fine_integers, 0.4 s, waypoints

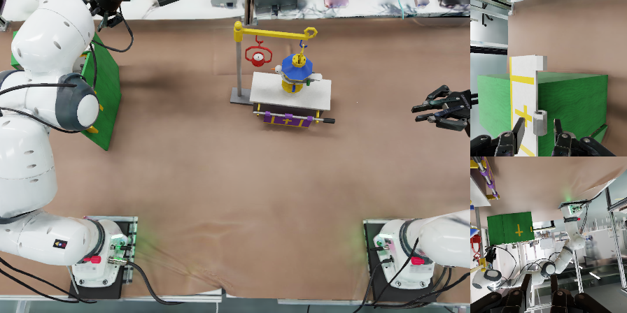R 306 -445 371, -10 97 -21, -99 -7 14, 24. L 701 534 287, -12 70 -70, 12 -69 -71, 36. Camera -38 26 1051, 32 2 -95, 0 -100 -2
30599,-44541,37149,-13681,14280,12657,2391,70132,53423,28665,-23451,-2065,832,3607

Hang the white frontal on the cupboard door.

30592,-44538,37156,-13688,14277,12658,2353,69889,54564,27458,-23469,-2072,853,3600
